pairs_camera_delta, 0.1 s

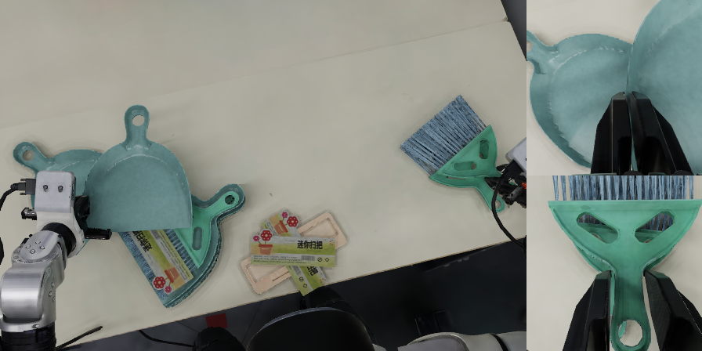R 382 0 910, -41 -25 87, 76 -62 18, 25. L -276 38 851, 5 -46 89, 100 6 -3, 3. Camera 937, 0 -27 -96

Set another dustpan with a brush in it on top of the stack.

R: position x=+0 y=+0 z=+0 rotation rx=+0.1 ry=+0.0 rz=+0.0 grip=-17 | L: position x=+13 y=-3 z=+1 rotation rx=+0.5 ry=+2.9 rz=+10.7 grip=-3
